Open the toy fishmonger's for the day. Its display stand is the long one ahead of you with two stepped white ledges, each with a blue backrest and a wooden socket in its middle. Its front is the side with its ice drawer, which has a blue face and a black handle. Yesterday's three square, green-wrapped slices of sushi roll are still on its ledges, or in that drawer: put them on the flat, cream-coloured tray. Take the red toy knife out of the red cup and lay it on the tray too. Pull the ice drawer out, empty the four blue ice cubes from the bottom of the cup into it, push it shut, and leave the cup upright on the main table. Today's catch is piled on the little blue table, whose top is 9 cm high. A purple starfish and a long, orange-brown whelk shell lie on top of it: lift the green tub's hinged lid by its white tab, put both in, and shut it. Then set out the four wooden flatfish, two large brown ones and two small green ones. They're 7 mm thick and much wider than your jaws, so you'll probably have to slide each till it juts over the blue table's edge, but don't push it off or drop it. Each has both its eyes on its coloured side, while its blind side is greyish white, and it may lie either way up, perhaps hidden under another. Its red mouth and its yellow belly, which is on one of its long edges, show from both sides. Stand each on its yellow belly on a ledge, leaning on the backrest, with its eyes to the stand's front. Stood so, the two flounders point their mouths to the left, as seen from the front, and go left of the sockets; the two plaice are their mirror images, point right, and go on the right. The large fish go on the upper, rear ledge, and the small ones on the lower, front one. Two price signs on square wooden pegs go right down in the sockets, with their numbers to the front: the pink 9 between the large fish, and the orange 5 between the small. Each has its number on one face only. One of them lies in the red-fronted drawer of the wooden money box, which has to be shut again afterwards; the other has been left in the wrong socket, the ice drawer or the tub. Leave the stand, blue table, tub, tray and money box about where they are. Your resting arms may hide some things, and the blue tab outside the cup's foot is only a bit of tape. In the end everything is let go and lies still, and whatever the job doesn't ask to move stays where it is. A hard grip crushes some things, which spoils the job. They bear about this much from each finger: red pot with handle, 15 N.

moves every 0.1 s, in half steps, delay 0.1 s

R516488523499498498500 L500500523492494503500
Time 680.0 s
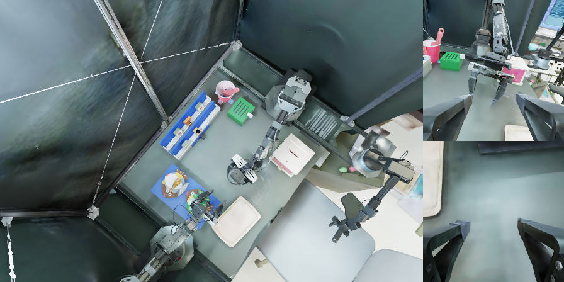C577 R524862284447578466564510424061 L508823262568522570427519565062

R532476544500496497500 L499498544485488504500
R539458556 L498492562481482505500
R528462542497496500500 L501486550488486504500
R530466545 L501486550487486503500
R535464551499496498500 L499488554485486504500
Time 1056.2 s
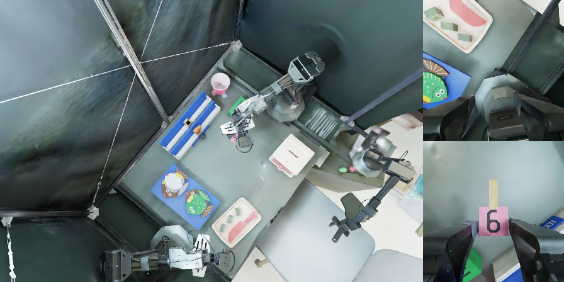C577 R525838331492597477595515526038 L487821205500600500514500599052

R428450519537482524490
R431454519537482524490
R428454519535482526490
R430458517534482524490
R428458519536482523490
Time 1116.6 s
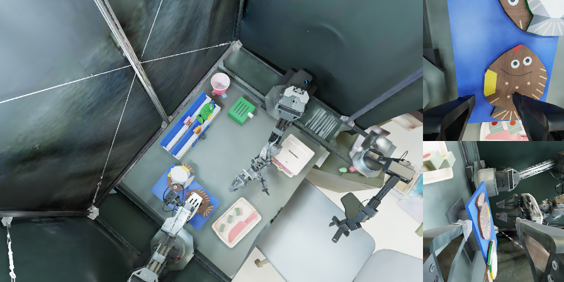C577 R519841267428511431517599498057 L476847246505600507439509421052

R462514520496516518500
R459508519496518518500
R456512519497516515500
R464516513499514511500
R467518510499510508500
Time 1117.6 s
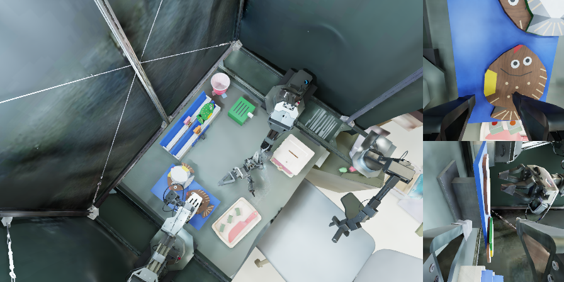C577 R506850274416501446501600500057 L476847246505600507439509421052

R487500500497504505500
R495496497497500502500
R501490492
R504490492
R503486490
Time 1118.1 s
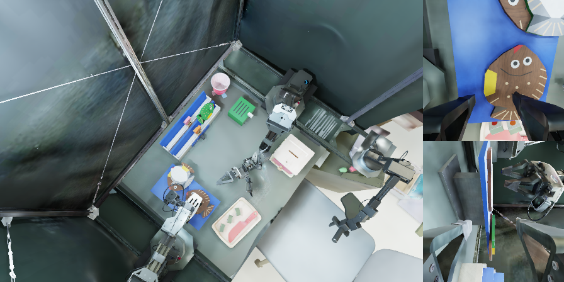C577 R505852275415501448500600501057 L476847246505600507439509421052

R501486492
R504488492
R504486492
R504488492
R503486490
R504488492
R504486492
R503486490
R502486493
R504488492
R501486492
R504486492
R504488492
R502486493
R504488492
R502486493
R504490492
R504490492
R502490493
R503492495
R503494495
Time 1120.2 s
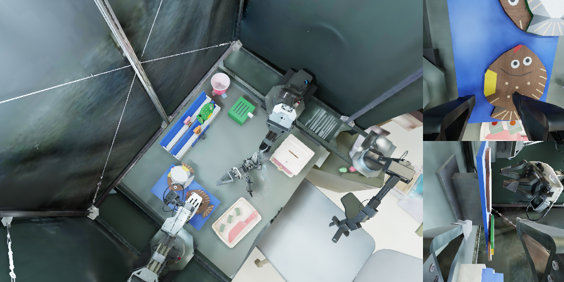C577 R504851275415500448500600500057 L476847246505600507439509421052

R503492495
R503494495
R503492495 L500512500
R503494495 L499528498
R503494495 L500538497
R503492495 L499542496
R505496496 L501544494
L501544494
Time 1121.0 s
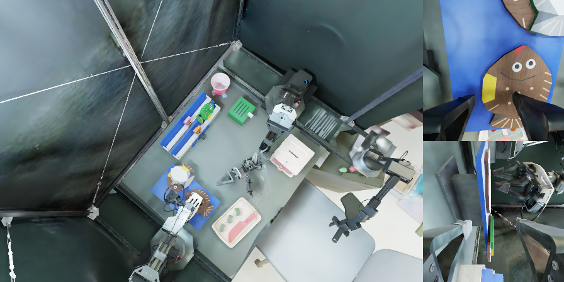C577 R505851274415500447500600500057 L477852247505600508439510421052

L501534494
L498524491
L506516498494502502500
L515508509494500502500
L521504517494502502500
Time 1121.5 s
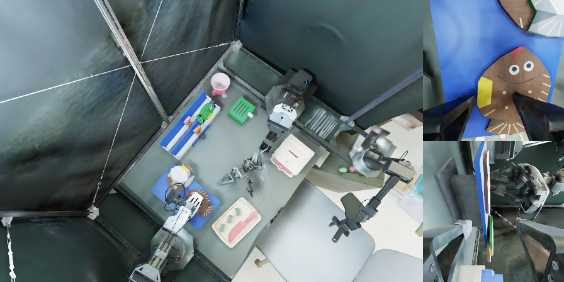C577 R505851274415499447500600499057 L478854249506599510440512421052

L524502524494502502500
L518500516
L517502515
L518500514
L521496517
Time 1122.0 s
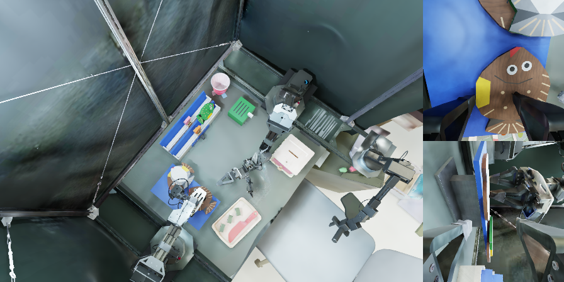C577 R505851274415499447500600499057 L481854253505600508439510421052

L515498509
L512498509
L513498510
L514500512
L516500513
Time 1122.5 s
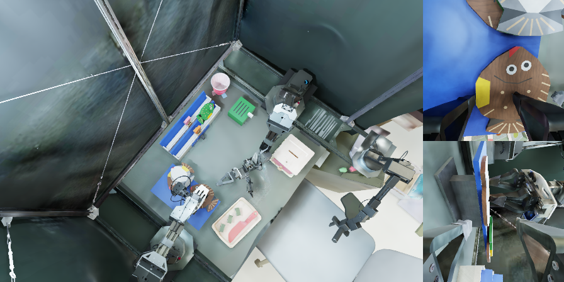C577 R505850274415499447499600499057 L484854256505600507439509421052

L516502513
L512502509
L508502504
L506502501
L504500499
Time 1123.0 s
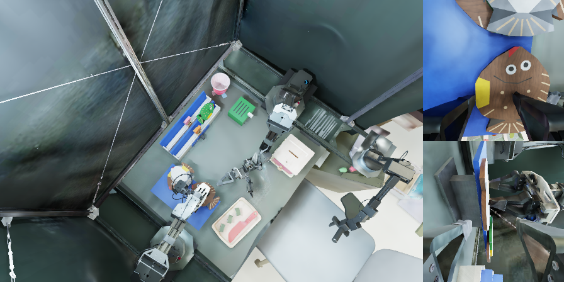C577 R505850274415499447499600499057 L485854258505600507439509421052

L500500500
hold
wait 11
L498470501
L498440501503500498500
L500436503
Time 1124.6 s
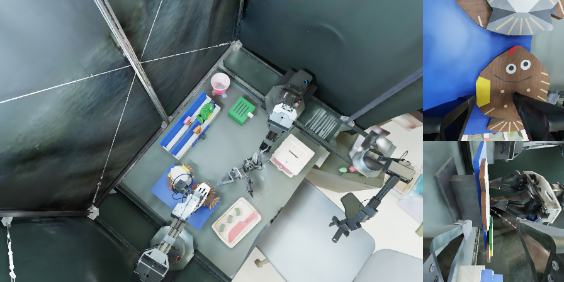C577 R505850274415499447499600499057 L485852258505600507439508421052

L500430510507502492500
L498422514507506487500
L497418515508506484500
L499418521511510476500
L501416527514516469500
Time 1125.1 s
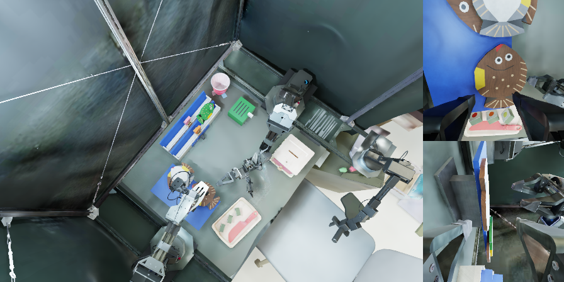C577 R505850274415499447499600499057 L485837259514599510436516425052

R491512495 L501424530514518463500
R478528492 L500432533516518462500
R467530488 L503444533515518460500
R460526488 L504452535513518462500
R456516486 L506456533513518462505
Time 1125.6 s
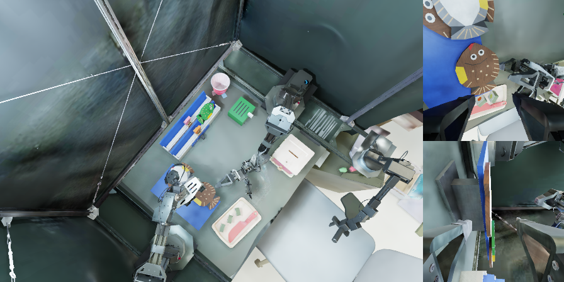C577 R503852271416498446499600498057 L486824265541590514432541439052

R455512485 L503458533513518462505
R473510491 L503458533515518460500
R486508498 L503460533515518460500
R494508502 L505462532515520460500
R495510504 L504464530515520460500
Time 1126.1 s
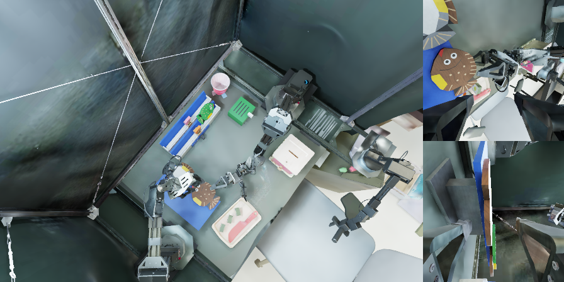C577 R497852269415498447499600498057 L486817272567573514438565456057

R494508502 L502466532515520460500
R494510502 L502466532515520460500
R494510502 L502470532515522460500
R494508502 L501470530516520459500
R495510504 L501474530516520459500
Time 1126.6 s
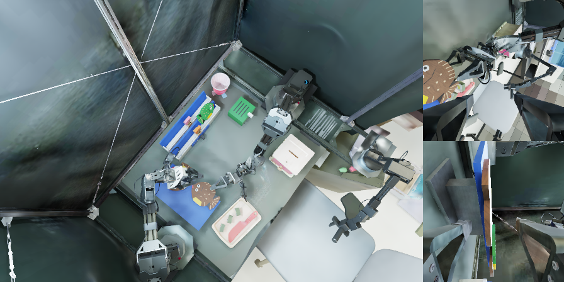C577 R497852269415498447499600498057 L486812278586550507453584473057

R494508502 L499476531516520459500
R495510504 L498480530517520461500
R494508502 L499484528517522461500
R494508502 L498494527517522461500
R494508502 L501502524518524458500
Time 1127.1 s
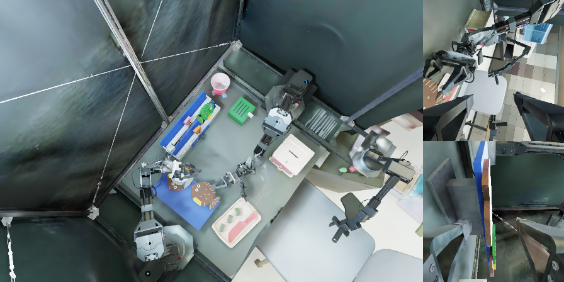C577 R497852269415498447499600498057 L486811284597523496476597489057

R494508502 L502514522514518466500
R495510504 L501518514511512476500
R495508504 L505518509509508483500
R497508502 L507512505507508487500
R497508502 L508506504507508489500
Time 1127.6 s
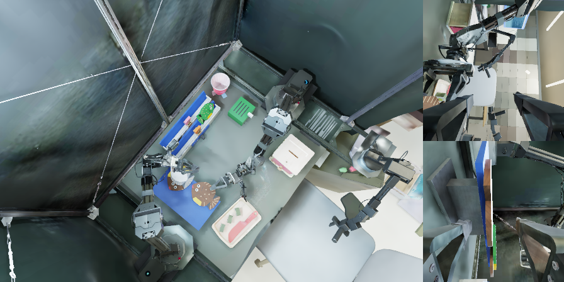C577 R497853269415499447499600499057 L486818289599505487494600497057

R497506502 L507502502507506489500
R497504502 L507500502507506489500
R495504504 L506496501507504492500
R495504504 L504496499505504496500
R495506504 L503498500502502499500
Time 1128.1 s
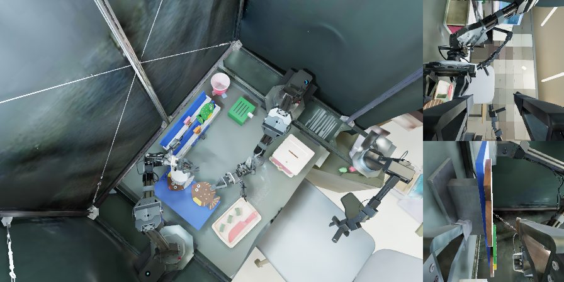C577 R497853269415499447499600499057 L486821289599501484499600499057

R497506502 L503496500
R495506504 L503492498
R495506504 L503490498
R497506502502500499460 L504488499
R495504504502500499460 L503488498
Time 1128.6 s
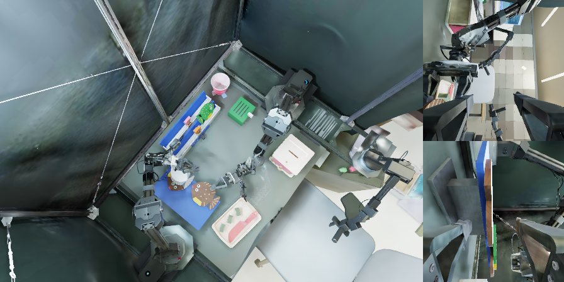C577 R497853269415499447499600499057 L486822290599501483499600498057

R495504504502502499460 L503488498
R497502502500502500475 L503488498
R497502502500500500490 L503488498
R497502502500500500494 L503488498
R495502504500500500494 L503488498
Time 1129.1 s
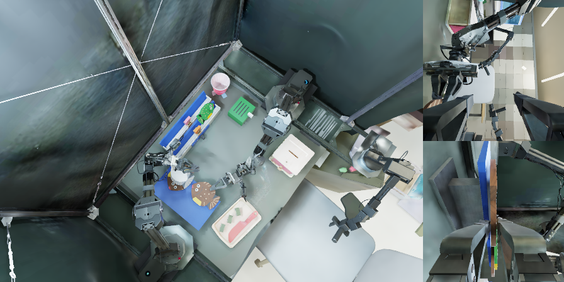C577 R497853269415500447500600499007 L486823290599501483499600498057

R497500502499502498494 L504486499
R497502502 L503486498
L503488498
R497502502 L503486498
L502486499
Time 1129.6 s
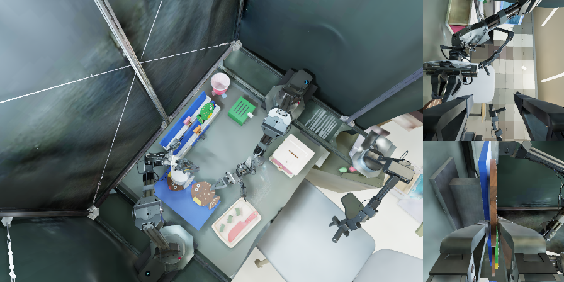C577 R497853269415500447500600499007 L486823290599501483499600498057

R495500504 L503486498
R497500502 L503486498
R497502502 L503486498
L503486498
L503486498
L504488499
L504490499
L502490499
L502492499
L502492499
L502492499
L502490499
L502492499
L502492499
L502492499
L502490499
L502492499
L502490499
L503490498
L502490499
L502490499
R506476501 L503482498506500501500
R512452503 L505472496506500501500
R510436510500492503494 L506474495
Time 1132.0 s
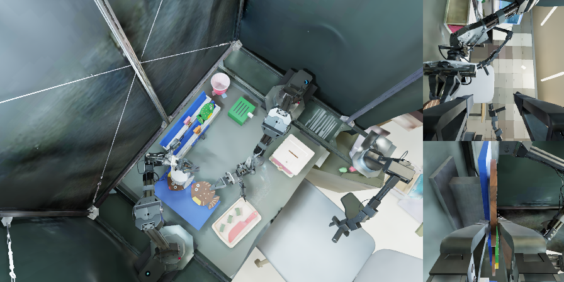C577 R497854269415500447501600499007 L486822290599500483499600498057

R511436517500486503494 L505482496
R514454524501474502494 L503488498
R519468534503464500494 L503490498
R524476537503458500494 L503490498
R528478536503456500494 L502490499
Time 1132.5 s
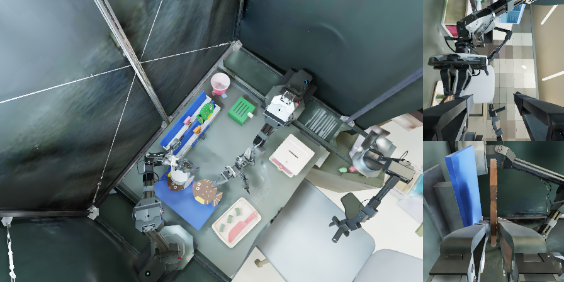C577 R499843273425499434501600498007 L486820289599501483499600500057

R532480534504456502494 L504488499
R534478534502456503494 L502490499
R536476533502456503494 L502490499
R536480536501456502494 L502490499
R532476534502456503494 L502490499
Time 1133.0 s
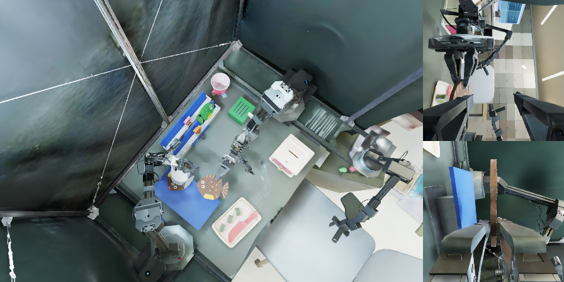C577 R505838279451498413501600497007 L486820289599501483499600500057

R528470532501456504494 L502490499
R530474532502456503494 L502490499
R528472532501456504494 L502494499
R528478532501456504494
R526484533501456502494
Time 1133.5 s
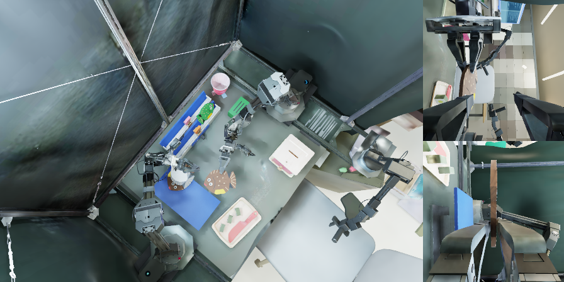C577 R511833286483499401502600498007 L486819289599501483499600501057

R527486535502456499494
R523492535502458499494
R523492533502462499494 L527510509
R518492529502468499494 L550518519
R517494522500472500494 L563526522499500498500
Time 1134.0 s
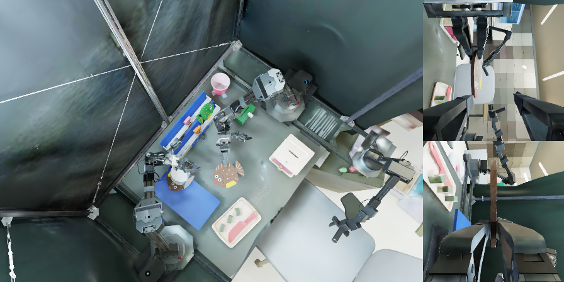C577 R516829294516499401502600499007 L489819290599501483499600501057

R508496514500484500494 L542526515
R507498509499486498494 L532522515
R506498511500486497494 L528520519
R504498512500486497494 L531520516
R503498510499490498494 L530520512
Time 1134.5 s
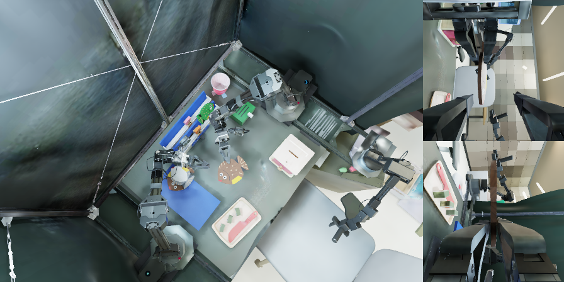C577 R519827297531499405502600500007 L498821293599501483500600501057

R502498509499492498494 L524518511
R499500506499494498494 L519518511
R499500506500494497494 L517516509
R498500504 L515518509
R501498502500498500494 L506520508
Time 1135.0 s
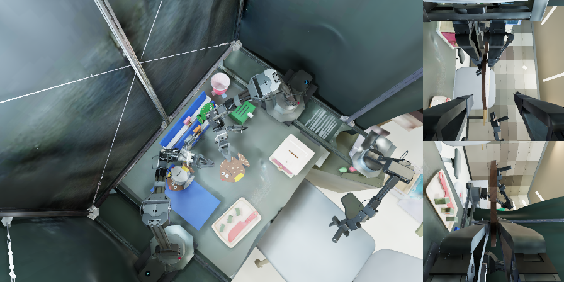C577 R520826299538499408502600500007 L503822295599500483500600501057

R504496499 L501522504
R503496498 L497520502
R503496498 L497516502
R502496499 L497516502
R502496499 L497516502
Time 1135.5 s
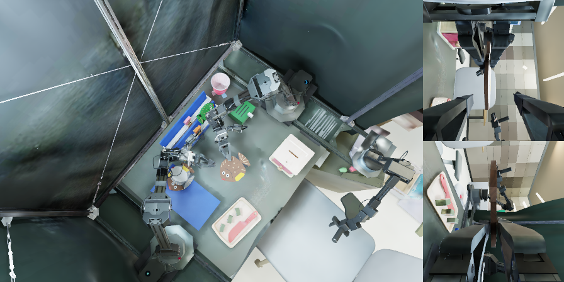C577 R521826299539500408502600500007 L504823295599500483500600501057

R502496499 L497514502
R502494499 L498514501
R500496500 L497514502
L497516502
L497514502
L497514502
L497514502
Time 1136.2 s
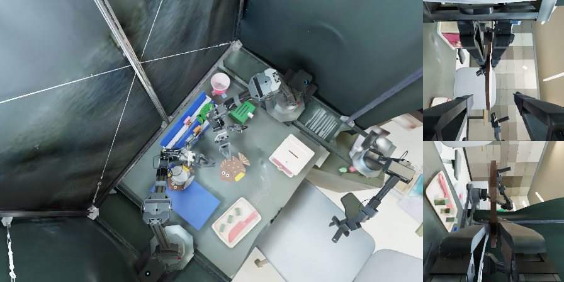C577 R521826299538499408502600500007 L504823295599500483500600501057

L497516502
L497514502
L497514502
L497514502
L497514502
L497514502
L497516502
L497514502
L497516502
L497514502
L497516502
L497514502
L497514502
L497516502
L512528499496498501500
L525538496494496499500
L525538493493496501500
L527522489497496500500
L525512490499494498500
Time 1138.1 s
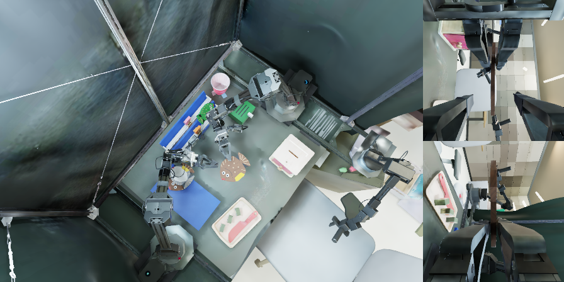C577 R521826299538499408502600500007 L507826295599500484500600501057

L524506491
L524502489500496500500
L520504490
L518504491500496500500
L517506492
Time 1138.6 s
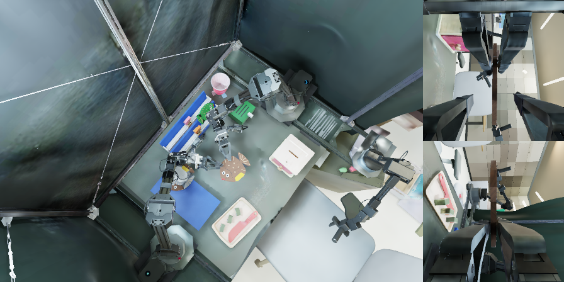C577 R521826299538499408502600500007 L512826293599500487500600501057

L515504493500496500500
L508508497
L500508500
L497508500
L498508497
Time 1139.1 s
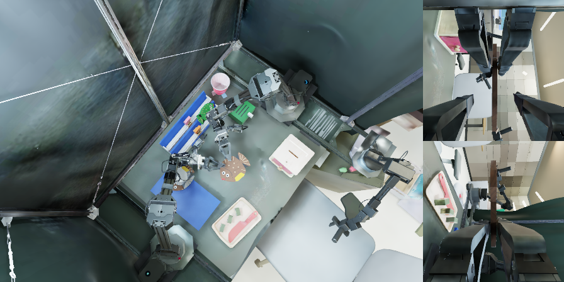C577 R521826299538499408502600500007 L514826293599499489501600501057

L497506500
L497506500
L497508500
L497508500
L498508497
L498508497
L496506498
L496506501
L497508500
L497506500
L496506498
L497506500
L498508497
L497508500
L497508500
L497508500
L496508498
L497506500
L497508500
L498508497
L497508500
L497506500
L497506500
L497508500500498503460
L497508500500498503460
L496506498500500500460
L498506497500500500476
L496508498498500501492
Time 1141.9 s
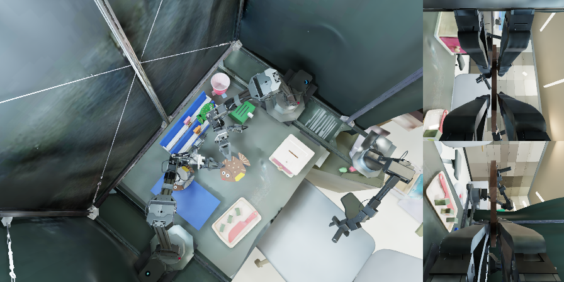C577 R521826299538499408502600500007 L514826293599499489501600501008

L496510498498500501494
L496508495500500503494
L498508497500500503494
L498510497
L496510498
L498510497
L498510497
L498510497
L498508497
L498508497
L496508498
L498508497
L498508497
L498506497
L498506497
L498508497
L496506498
L498506497
L498508497
L498508497
L498508497
L498506497
L498508497
L498506497
L498508497
L498508497
L498508497
L498508497
R500500500500498500514 L499500496
R500500500500498500509 L501494494
R500500500500500503520 L502494496
R497504500501500504514 L500492500
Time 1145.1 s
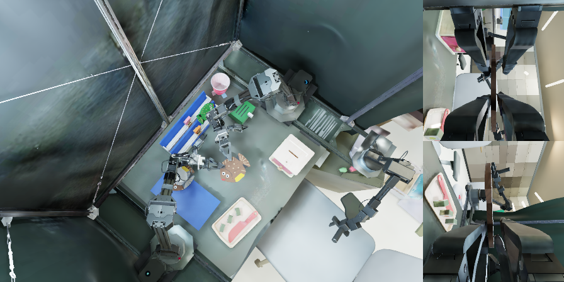C577 R521825300539498408503600499018 L514826293599501489499600502007

R496504498501500504508 L500494500
R497504500 L500492500
R497504500 L500492500
R496504498 L500492503
R496506498 L501492502
R483508526 L501494502
R470512552 L501492502
R465514558504502502500 L500492503
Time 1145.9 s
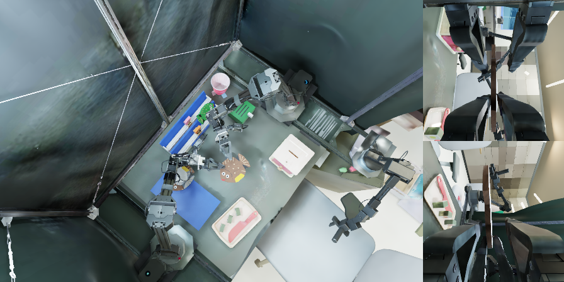C577 R521825300540498408503600499029 L514826293599501489499600502007

R464512551506508511500 L500494503
R472508535509512518500 L500492503
R479508512509514524500 L474494487505502503494
R483506495510514525500 L448494470507504509494
R489510489511514524500 L427490463511504514494
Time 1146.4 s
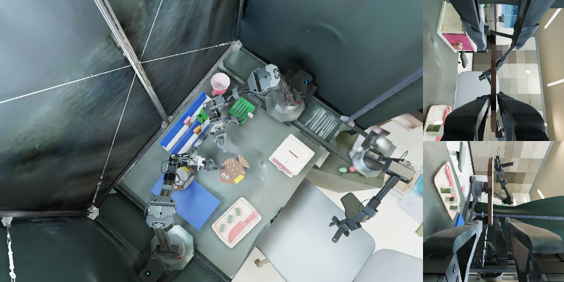C577 R514825309533504406494600502029 L513827290599504487497600503007

R494510489509510518500 L439492474510502510494
R491510489510512520500 L439492474511500511494
R487508490510514523500 L434494468514498514494
R484506490511516527500 L426492464518496516494
R491506492508510519500 L446494476511496511494
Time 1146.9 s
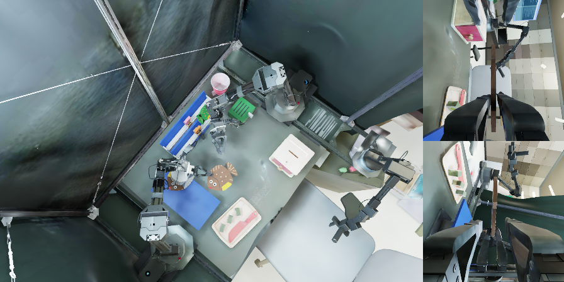C577 R511826307522514403480598509029 L499826283598517486485598513007

R489506493509510518500 L444494481513496513494
R483504495511514524500 L439494477517496515494
R483506495513514526500 L430494479518494516494
R482506496514516527500 L423490487522492518494
R477504500515518532500 L421490493525494521494
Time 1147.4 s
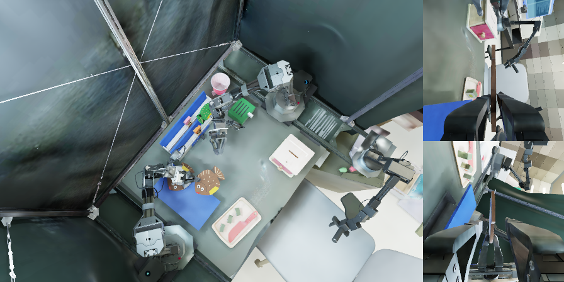C577 R508825306509522403467593518029 L485825278595531492471592525007

R482502499513514526500 L438490498519494518494
R480502503514514527505 L435490511522492521494
R475502507518518532505 L428486519528492526494
R481502505514514524500 L442488520522494518494
R481500508515516526500 L442488530523492520494
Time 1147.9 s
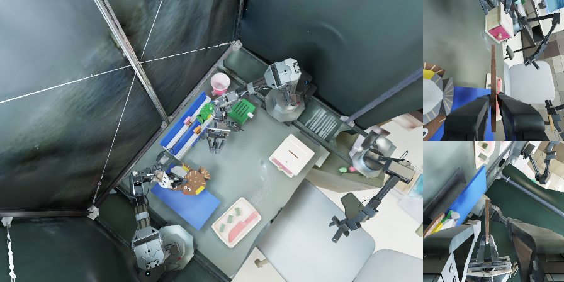C577 R503824307491531405452582531033 L470823277588548502455580539007

R476500514519518531500 L437488540527492525494
R472494519521520537500 L432486556532492528494
R472492522523522535500 L431486567532490528494
R481498518517514525500 L456490550522494518494
R482498519517514522500 L466494560521494517494
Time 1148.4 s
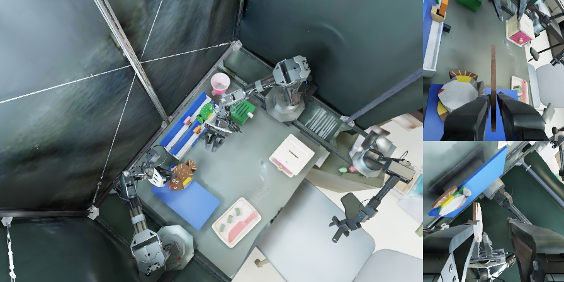C577 R497822310471538412442566547033 L458822285576563516439561552007

R480496523519516528500 L469496573520496520494
R482496522517514525500 L474498567518496516494
R485496522517512522500 L480496572518498516494
R484494528520514522500 L482492580521496517494
R483494526520514522500 L483492585522496518494
